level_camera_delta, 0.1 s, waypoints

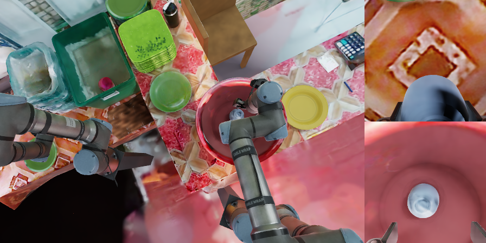R 204 1022 210, -5 100 1, 95 5 -32, 88. L -854 1264 171, 1 100 -1, -41 1 91, 75. Camera 1382, -10 98 16, 100 10 0

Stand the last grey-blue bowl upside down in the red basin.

R600460490508507516500 L540380510500506500460
